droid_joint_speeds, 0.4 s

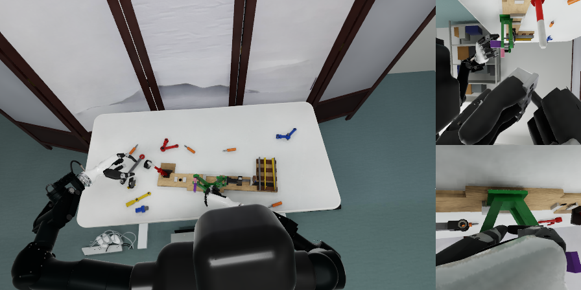R joints 7 -8 42 98 131 -13 13, 338 19 71, 73 15 -66, -11 99 11, 0, tips -17 147 182, -14 171 188, -25 143 149, -46 148 144, -68 151 138. L joints -36 70 -34 -73 56 -24 -30, 403 312 220, -9 -96 -25, 100 -9 1, 46, tips 44 112 190, 43 192 193, 49 130 149, 69 135 140, 89 138 130. Camera -7 12 1143, 47 -3 -88, -7 -100 0

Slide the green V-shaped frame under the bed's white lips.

[-0.03, 0.16, 0.00, -0.20, 0.08, 0.09, -0.01, 1.00, 0.000, 0.000, 0.000, 0.000, 0.000, 0.000, 0.000, 0.000, 0.000, 0.000, 0.000, 0.000, 0.000, 0.000, 0.000, 0.11, -0.03, -0.16, 0.00, 0.05, -0.04, 0.03, 0.47, 0.000, 0.000, 0.000, -0.001, 0.002, -0.001, 0.000, 0.000, 0.000, 0.000, 0.000, 0.000, 0.000, 0.000, 0.000]
